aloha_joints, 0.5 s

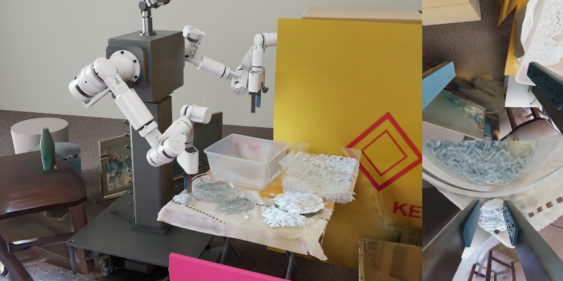R joints -53 91 19 -99 37 109 40, 210 -114 44, 0 0 -100, 66 -76 1, 29. L joints 28 62 -58 -96 117 -133 135, 339 429 246, -1 0 -100, 3 -100 0, 94. Camera 906 -1739 890, -32 88 -34, 94 34 0
[0.483, 1.079, -1.017, -1.673, 2.048, -2.318, 2.351, 1.00, -0.925, 1.592, 0.334, -1.723, 0.638, 1.909, 0.691, 0.30]

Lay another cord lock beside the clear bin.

[0.483, 1.079, -1.017, -1.673, 2.048, -2.318, 2.351, 1.00, -0.928, 1.582, 0.297, -1.696, 0.635, 1.853, 0.701, 0.30]
